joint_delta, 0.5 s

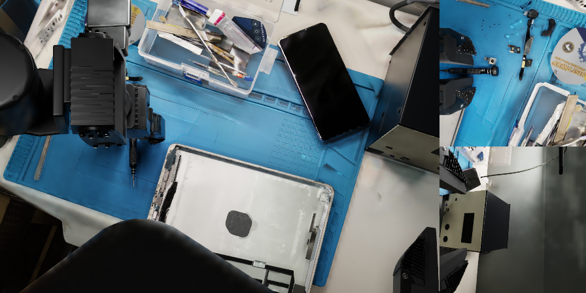R joints 72 -8 -7 -149 -7 -2 4, 268 -226 211, 95 14 -27, 15 -99 2, 82. L joints -29 58 -62 -121 134 11 79, 276 185 21, 0 0 -100, 34 -94 0, 20. Camera 154 16 838, 17 6 -98, 31 -95 0

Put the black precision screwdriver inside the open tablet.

L486498474514495493484499
